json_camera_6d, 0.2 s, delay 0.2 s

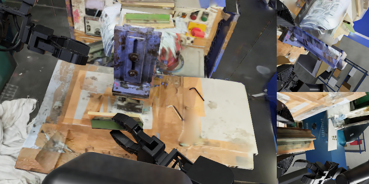R -67 94 789, -76 -55 34, 14 -66 -74, 67. L -143 -103 773, 91 32 26, 11 41 -90, 81. Camera 841, 7 -60 -80
{"right": {"position": [-0.067, 0.094, 0.789], "rotation": [-0.634, 0.512, -0.579, 0.143, -0.659, -0.739], "gripper": 0.067}, "left": {"position": [-0.143, -0.103, 0.773], "rotation": [0.390, -0.855, -0.342, 0.111, 0.413, -0.904], "gripper": 0.081}}

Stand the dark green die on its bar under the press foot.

{"right": {"position": [-0.035, 0.084, 0.782], "rotation": [-0.483, 0.835, -0.263, -0.008, -0.304, -0.953], "gripper": 0.052}, "left": {"position": [-0.127, 0.014, 0.777], "rotation": [0.292, -0.950, -0.107, 0.026, 0.120, -0.992], "gripper": 0.082}}
